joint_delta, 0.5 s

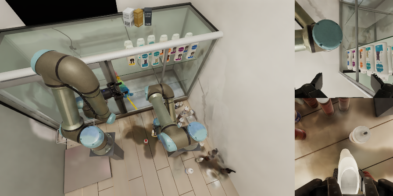R joints 103 11 122 -225 -90 -66, 206 -119 226, 0 0 -100, -98 18 0, 37. L joints 67 -66 160 -260 -126 9, 338 132 904, 49 -85 -19, 87 50 0, 88. Camera -197 1 1631, 52 -3 -86, -5 -100 1

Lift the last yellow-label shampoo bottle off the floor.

R511314511677500560463
